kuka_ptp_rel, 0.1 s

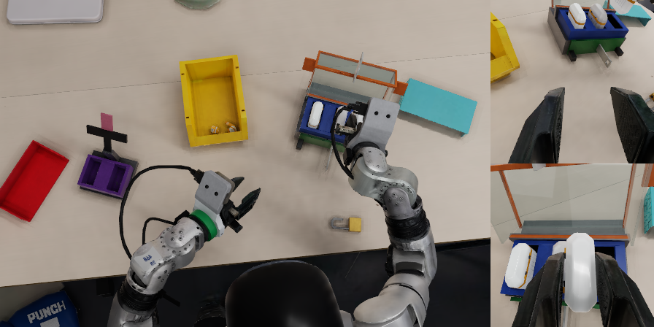R joints -36 -38 -7 -17 92 53 -73, 356 -230 121, 77 -23 -59, -38 -91 -14, 22. L joints -30 32 -9 -38 -67 64 8, 267 -5 121, 52 -76 -39, -74 -63 26, 34. Camera 92 33 930, 26 -5 -96, -18 -98 0

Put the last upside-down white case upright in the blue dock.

R: PTP_REL {A1 -0.08, A2 0.07, A3 0.77, A4 0.80, A5 -1.21, A6 -0.07, A7 0.13}
R: GRIP(0.0)
L: PTP_REL {A1 -0.62, A2 -0.11, A3 -0.36, A4 -1.02, A5 -0.56, A6 1.75, A7 2.12}
